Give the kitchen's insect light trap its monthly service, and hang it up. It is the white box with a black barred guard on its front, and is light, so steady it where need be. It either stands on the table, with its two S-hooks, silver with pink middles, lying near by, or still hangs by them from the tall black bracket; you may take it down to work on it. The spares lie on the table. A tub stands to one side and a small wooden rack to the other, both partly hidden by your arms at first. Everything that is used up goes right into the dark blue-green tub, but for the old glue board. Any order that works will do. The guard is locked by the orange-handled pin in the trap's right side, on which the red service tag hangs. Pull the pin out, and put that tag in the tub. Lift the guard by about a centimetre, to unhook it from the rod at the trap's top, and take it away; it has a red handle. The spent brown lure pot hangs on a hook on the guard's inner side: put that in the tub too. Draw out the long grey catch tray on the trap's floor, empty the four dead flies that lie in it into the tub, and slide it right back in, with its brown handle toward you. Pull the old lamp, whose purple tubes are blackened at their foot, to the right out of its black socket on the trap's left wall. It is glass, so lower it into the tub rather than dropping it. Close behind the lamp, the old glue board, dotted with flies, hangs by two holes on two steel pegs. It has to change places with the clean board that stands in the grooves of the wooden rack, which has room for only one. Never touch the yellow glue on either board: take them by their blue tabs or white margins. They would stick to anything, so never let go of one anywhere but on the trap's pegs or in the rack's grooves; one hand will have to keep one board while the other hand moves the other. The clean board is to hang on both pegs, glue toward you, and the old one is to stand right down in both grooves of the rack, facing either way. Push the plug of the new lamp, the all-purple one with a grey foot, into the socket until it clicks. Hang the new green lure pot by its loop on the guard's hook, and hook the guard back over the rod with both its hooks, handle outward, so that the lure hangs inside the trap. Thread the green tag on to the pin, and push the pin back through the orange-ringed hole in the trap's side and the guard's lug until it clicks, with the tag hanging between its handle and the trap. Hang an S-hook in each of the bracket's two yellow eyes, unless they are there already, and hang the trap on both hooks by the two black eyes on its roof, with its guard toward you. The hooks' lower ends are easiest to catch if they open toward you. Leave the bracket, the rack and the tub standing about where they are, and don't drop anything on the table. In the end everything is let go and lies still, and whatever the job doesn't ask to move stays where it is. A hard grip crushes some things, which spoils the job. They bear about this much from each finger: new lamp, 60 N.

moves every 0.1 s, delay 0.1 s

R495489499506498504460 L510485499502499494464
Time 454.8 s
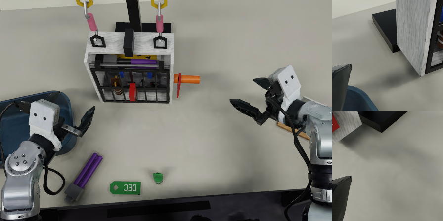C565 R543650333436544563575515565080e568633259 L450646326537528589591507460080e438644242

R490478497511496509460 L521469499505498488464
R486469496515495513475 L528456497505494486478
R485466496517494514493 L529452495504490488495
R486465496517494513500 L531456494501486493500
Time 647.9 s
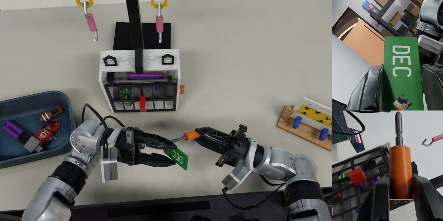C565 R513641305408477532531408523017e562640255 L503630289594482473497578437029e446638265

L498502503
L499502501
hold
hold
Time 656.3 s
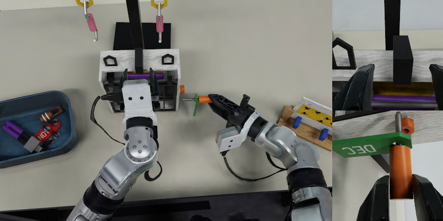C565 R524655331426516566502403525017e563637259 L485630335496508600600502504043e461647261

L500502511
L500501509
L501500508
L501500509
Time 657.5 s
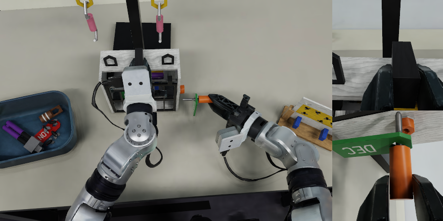C565 R524655331426516566502403525017e563637259 L485632342497510599600500503016e462644264

L500498500501500500485
hold
hold
L500500500
L501501500
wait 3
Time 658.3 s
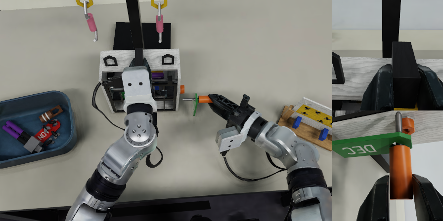C565 R524655331426516566502403525017e563637260 L485632342497509600600499503016e462645264

hold
R507498504
R514496508500500498490
R516499510
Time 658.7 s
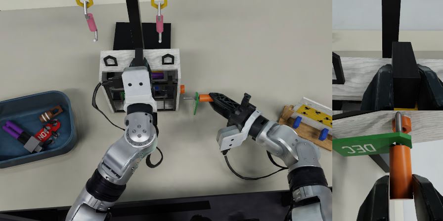C565 R525653332426515566502403524017e563636261 L485632342497509600600499503016e462645264

R512502509
R508504509
R507505509
R504506505
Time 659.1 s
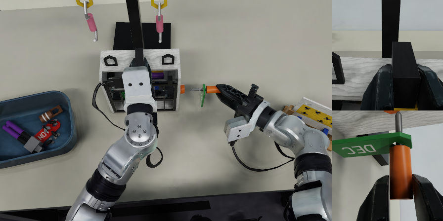C565 R529652337427515566501403523017e563632266 L485632342497508600600499503016e462645264

R502507500
R496505498
R491503499
R488502500
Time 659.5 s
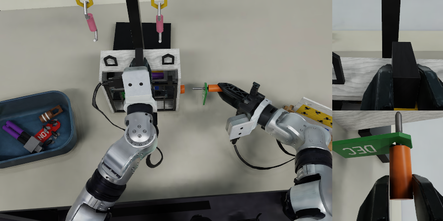C565 R530653337427517566499403525017e562631268 L485632342497508600600499503016e462645264

R486500501
R486500500
R486500500
R483500500
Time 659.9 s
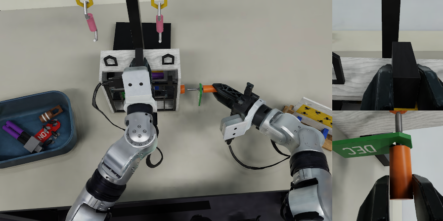C565 R526653337427518566498403525017e562632267 L485632342497508600600499503016e462645264

R480501501
R478501501
R479500500
R482500500
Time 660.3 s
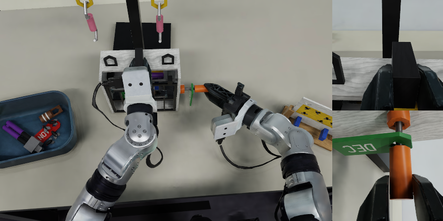C565 R521654338427518566499403525017e560635266 L485632342497508600600499504016e462645264

R484499498 L502500500499501500490
R485499497500498503490 L504500499499502499490
R486498496500497503490 L505500499
R488499496500497503490 L505500499
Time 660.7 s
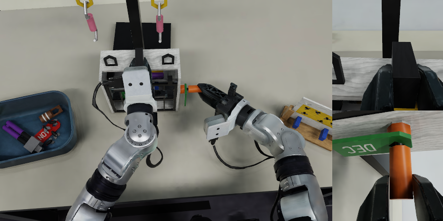C565 R518654338428518566499403525017e559636265 L485632342497509600600500503016e462645264

R489499497500497503490 L504500499
R492499498500498502490 L503501500
R495500499499499502490 L501501500
R499500500499500501490 L499501500500500499490
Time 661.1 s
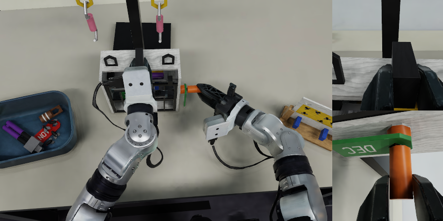C565 R518654338427518566499403525017e559636265 L485632342497509600600500503016e462645264

hold
hold
hold
hold
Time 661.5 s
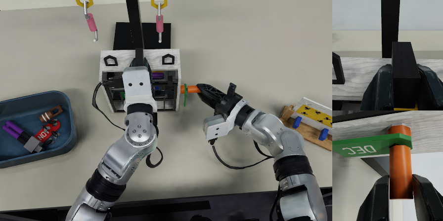C565 R518654338427518566499403525017e559636265 L485632342497509600600500503016e462645264

hold
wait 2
R495499499501499501490 L502500500500501500490
R491498498501498502490 L504500499500502499490
R489497497501497502490 L507500499499503499490
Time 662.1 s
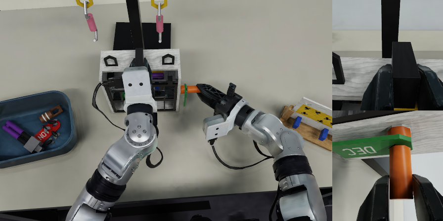C565 R517654338427518566500403526017e559636265 L485632342497508600600499503016e462645264

R487497496501496502490 L509500499499504499490
R488497496501496502490 L508500499499504499490
R488497496501496502490 L508499499500503499490
R489497496501496501490 L508499499500503499490
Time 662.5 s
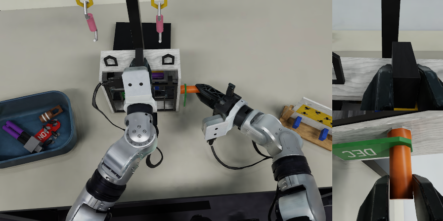C565 R517654338427518566500403526017e559637265 L485632342497509600600499503016e462645264

R492497497501497501490 L505499499
R495498498501498501490 L503499499500502500490
R497498499501499500490 L502499500500501500490
R499499500 L500500500500500500490
R501499501501501500490 L498500500
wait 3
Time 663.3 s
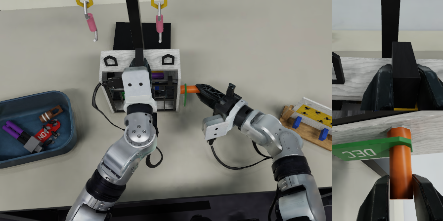C565 R517654338427517566500403526017e559637265 L485632342497509600600499503016e462645264

hold
R500500500500500500525
R500500500500500500525
R500501500500500499518
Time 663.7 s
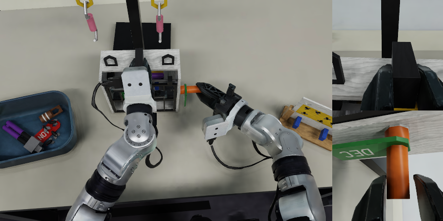C565 R517653338427517567501403525029e559637265 L485632342498509600600499502016e462645263

hold
hold
R500502499
R500502499
R511501489
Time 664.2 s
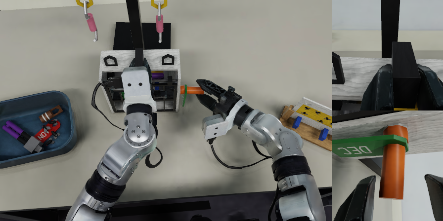C565 R517653338428517567500403525040e559637264 L485632342498509600600499502016e462645263

R522500479
R530496475
R533486480499499504500
R534481483497499507500
